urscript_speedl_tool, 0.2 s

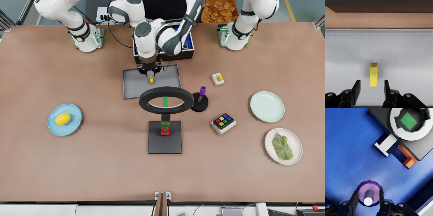R -141 871 720, 1 100 1, 77 0 -63, 40. L -83 853 513, 0 100 0, 99 0 10, 45. Camera 943, -1 94 33, 100 1 0

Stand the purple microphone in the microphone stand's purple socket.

speedl(in_tool([0.000, 0.001, -0.002, 0.00, 0.00, 0.00]), a=5) # right
rq_move(141) # right
speedl(in_tool([0.000, 0.000, 0.000, 0.00, 0.00, 0.00]), a=5) # left
rq_move(125) # left
